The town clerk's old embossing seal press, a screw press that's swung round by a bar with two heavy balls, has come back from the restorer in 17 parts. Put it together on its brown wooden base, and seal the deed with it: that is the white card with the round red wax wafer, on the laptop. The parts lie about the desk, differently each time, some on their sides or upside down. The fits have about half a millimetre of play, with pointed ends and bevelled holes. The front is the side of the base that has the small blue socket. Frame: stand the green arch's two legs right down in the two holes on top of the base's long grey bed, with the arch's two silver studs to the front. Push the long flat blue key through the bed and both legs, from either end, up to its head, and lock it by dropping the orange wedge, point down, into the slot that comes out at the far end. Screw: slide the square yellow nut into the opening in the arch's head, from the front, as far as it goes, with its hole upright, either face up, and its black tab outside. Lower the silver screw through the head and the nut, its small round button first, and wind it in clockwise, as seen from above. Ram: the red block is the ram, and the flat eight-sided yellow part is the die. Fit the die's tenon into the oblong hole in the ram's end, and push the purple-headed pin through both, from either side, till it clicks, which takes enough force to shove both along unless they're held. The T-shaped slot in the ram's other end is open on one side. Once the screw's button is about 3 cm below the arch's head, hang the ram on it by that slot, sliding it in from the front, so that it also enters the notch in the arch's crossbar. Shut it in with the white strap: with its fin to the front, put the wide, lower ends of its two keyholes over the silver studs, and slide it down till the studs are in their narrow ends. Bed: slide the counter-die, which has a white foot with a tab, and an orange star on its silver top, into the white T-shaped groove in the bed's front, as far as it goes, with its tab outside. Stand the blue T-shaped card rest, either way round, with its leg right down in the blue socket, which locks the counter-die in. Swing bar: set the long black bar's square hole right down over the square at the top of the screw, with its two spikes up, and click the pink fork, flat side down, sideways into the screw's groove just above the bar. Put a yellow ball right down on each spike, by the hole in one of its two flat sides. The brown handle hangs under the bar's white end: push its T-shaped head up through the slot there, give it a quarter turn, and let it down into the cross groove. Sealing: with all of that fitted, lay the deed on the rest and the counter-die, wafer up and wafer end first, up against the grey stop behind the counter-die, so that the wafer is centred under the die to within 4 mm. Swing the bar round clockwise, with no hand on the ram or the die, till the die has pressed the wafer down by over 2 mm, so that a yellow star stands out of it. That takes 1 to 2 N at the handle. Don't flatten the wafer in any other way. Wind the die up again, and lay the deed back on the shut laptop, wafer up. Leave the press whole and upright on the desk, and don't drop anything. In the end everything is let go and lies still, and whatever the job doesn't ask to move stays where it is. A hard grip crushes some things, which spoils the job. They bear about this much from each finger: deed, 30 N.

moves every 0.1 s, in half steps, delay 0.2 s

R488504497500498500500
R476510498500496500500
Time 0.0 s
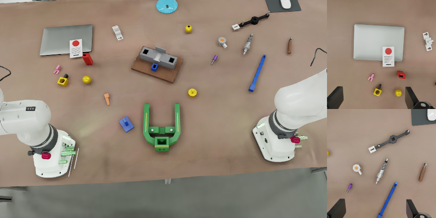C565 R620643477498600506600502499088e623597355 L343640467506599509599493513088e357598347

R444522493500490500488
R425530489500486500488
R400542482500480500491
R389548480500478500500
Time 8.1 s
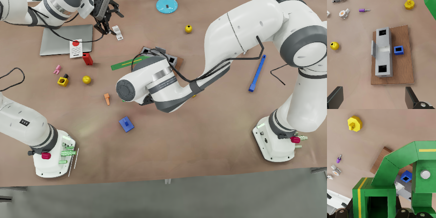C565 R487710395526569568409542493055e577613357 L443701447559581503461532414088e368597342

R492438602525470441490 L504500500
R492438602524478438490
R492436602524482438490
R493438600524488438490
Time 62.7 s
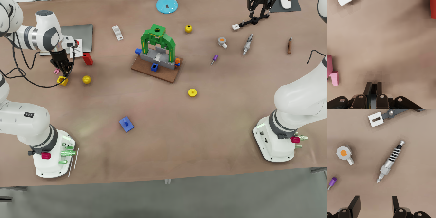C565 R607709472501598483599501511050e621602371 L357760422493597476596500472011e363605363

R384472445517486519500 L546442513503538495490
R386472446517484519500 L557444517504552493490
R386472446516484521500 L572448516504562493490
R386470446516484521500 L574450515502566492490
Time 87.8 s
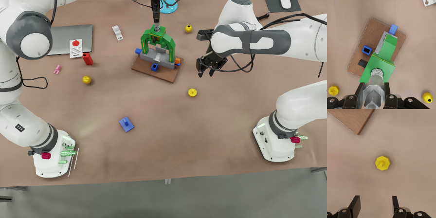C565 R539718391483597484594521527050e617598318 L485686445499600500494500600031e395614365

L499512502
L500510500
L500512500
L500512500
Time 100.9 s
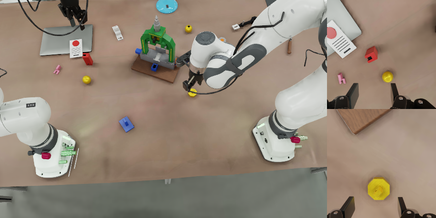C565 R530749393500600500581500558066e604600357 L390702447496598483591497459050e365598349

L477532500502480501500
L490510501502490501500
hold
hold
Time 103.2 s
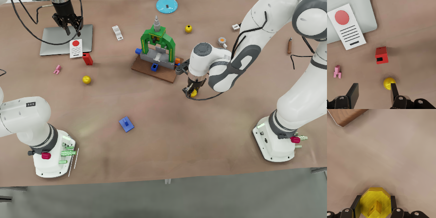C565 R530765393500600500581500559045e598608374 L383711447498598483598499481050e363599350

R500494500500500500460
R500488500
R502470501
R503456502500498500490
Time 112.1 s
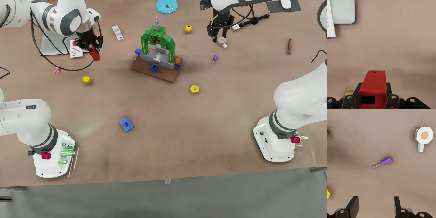C565 R562719445514598483586497551055e614601367 L402733438500600501600500509035e367598348

L611478444499480502490
L610482441500480500490
L608490440500480500490
L609498436500482500490
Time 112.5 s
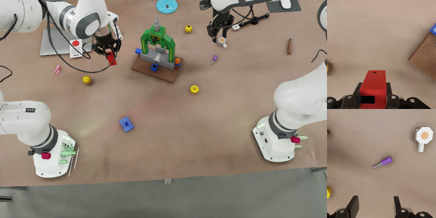C565 R562719445514598483586497551055e614601367 L429727424500600500597500525035e372597342

L609508436500482500490
L606514436500480500490
L604522435500482500490
L602526434500482500490
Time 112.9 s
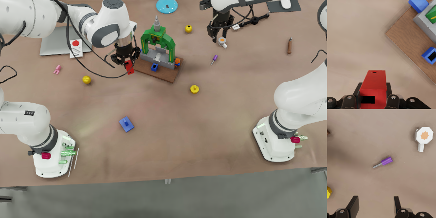C565 R562719445514598483586497551055e614601367 L449726411500600500593500537035e375598343

L596538438502482501490
L590544439502484501490
L574554452500486500490
L558558464500488500490
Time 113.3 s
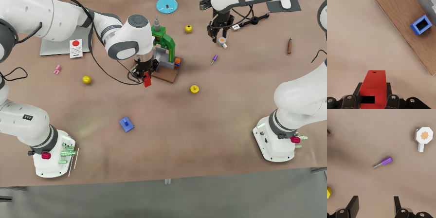C565 R562719445514598483586497551055e614601367 L473734395500600500586500550035e382603353

L532556484502494501490
L521550491
L509532501
L504520505
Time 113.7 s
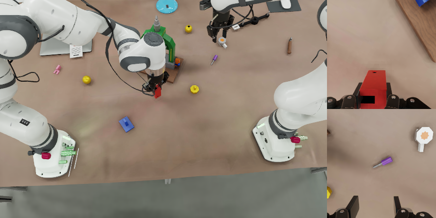C565 R562719445514598483586497551055e614601367 L483746387499600499583501556035e390610362

L502506504
hold
hold
hold
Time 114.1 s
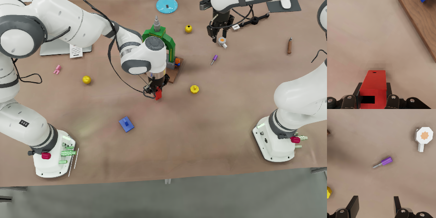C565 R562719445514598483586497551055e614601367 L483750387500600500583501556035e392612364

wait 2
L500504500500498500490
L500508500
L500514500
L503516499
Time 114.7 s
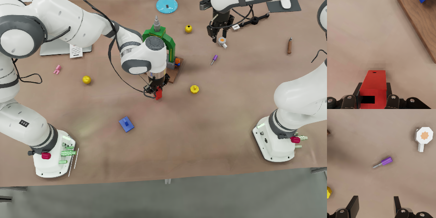C565 R561719445514598483586497551055e614601367 L484750387500600500583500556035e392612364

L503514499
L502510501
L502510501
L502506501
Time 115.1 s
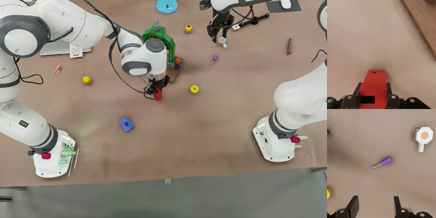C565 R561719445514598483586497551055e614601367 L484753387499600500582501557035e394614365

L503504499
L503504499
L503504499
L503504499
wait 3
L500502500500500500514
L500500500500500500510
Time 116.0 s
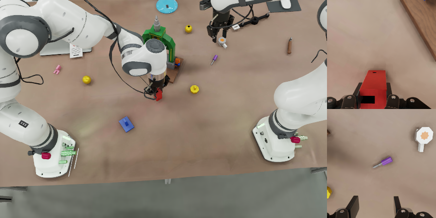C565 R561719445514598483586497551055e614601367 L484753387499600500582500557035e394614365

L500494500500500500510
L500486500
L499470502
L496456500
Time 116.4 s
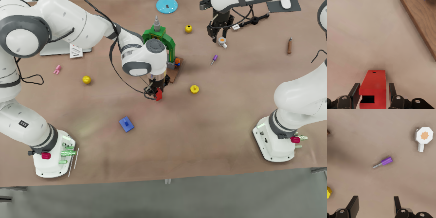C565 R561719445514598483586497551055e614601367 L484753387500600500582500557045e394614365

R491492495500496500500 L488444505
R483486490500492500500 L483440506
R459470474498480496500 L461442524500506500505
R444458461497472494500 L446444538500512500505
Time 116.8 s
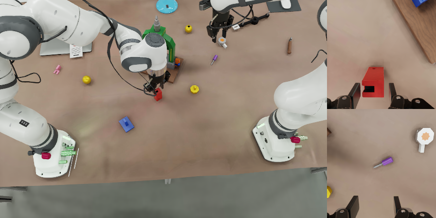C565 R560719445514598484585497552055e614601367 L484744388500600501582500557045e390610361

R421452450497462489500 L420452555497514501500
R415454444497454489500 L407456562497518501500
R404466438498452487500 L397458563498518499500
R402476437497450489500 L393456561500518500500
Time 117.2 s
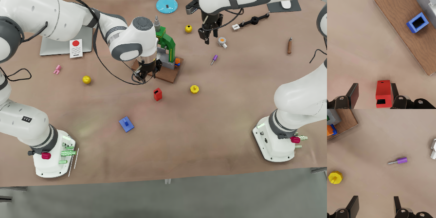C565 R547710435522597487569494572055e610601365 L471733399500600501587500549050e382603353

R400492433496450486500 L390456555499520502500
R399498435496450486500 L388456554497520501500
R399512435496450486500 L387458548498520499500
R401520436497450489500 L385458544498520499500
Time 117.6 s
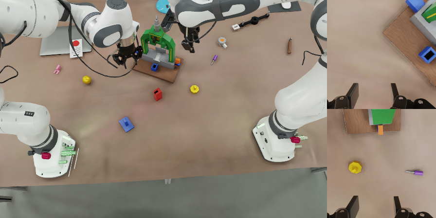C565 R525706420534594495536492593055e603604369 L449724413499600501593500536050e375598342

R405532436497452489500 L384458537498520499500
R405538436498452487500 L382456536498520499500
R408548435498454487500 L381458531500520500500
R409556438500456488500 L380458523500520500500
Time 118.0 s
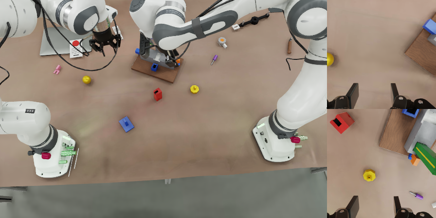C565 R507711407539592506502493600055e591612377 L428716422500600500597500524050e372596331

R417566443499458490500 L382456517498520499500
R420570447499460490500 L378456515498522499500
R434576455499464490500 L381456510498522499500
R445578464500470493500 L382456504500520500500
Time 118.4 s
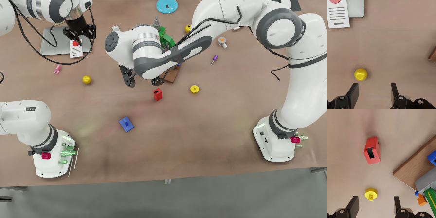C565 R486725390542589520463497593055e571628377 L399706429500600501600500507050e370595322

R468566479500480496500 L397462498500518500500
R482556492499486497500 L411466498500516500500e483500481
R495534501501494498500 L445480496497512501500e486500492
R499522506 L464486498497508501500
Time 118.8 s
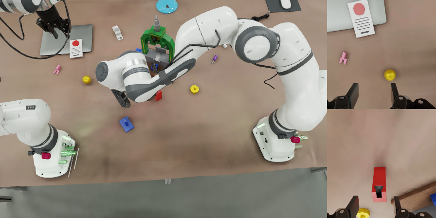C565 R477740382541587527445500584055e560639374 L375698431500600501600500492050e368595317

R501510505 L490494497
R501504503 L495498497
hold
hold
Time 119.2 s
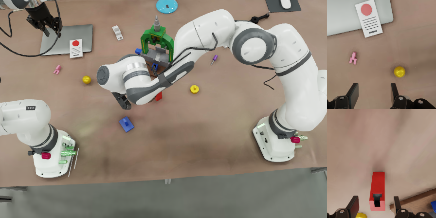C565 R476743383541587528444500583055e559641374 L369695431500600500599500488050e366595316

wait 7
R502508501500498500500
R505514503
R514530508
R521538512500498500500
R522542515
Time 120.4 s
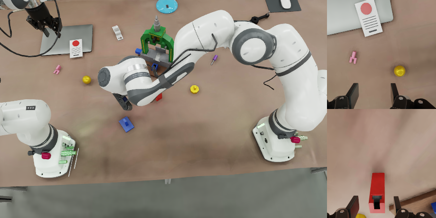C565 R477746383541586529443500582055e559641374 L368695431500600500599500488050e366595316

R519538511500498500500
R516532509
R514530508
R509522508
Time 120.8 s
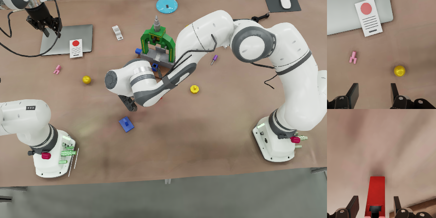C565 R481754386541586530442500582055e560642377 L368695431500600500599500488050e366595316

R506514506
R502504501499500502460
R501502498499500502460
R503500499500500500460
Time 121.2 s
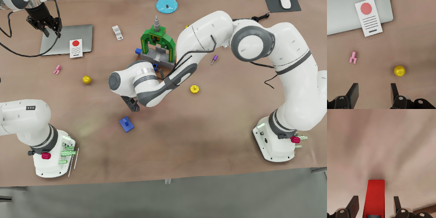C565 R483758387541586530442500582053e560643378 L368695431500600500599500488050e366595316

R502500501500500500460
R502498501500500500468
R502498501500500500472
R502498501500500500472
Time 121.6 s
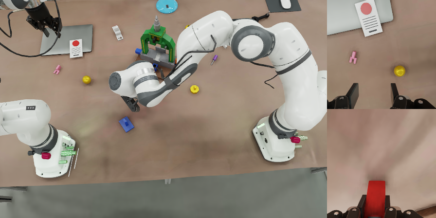C565 R483758387541586529442500582029e560643378 L368695431500600500599500488050e366595316

R500498500500500500472
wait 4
R500494500 L508504509503500499500
R499490502 L514510520505502499500
R502472501 L532526544514504496500
R503458499500504500490 L546538561517506494500
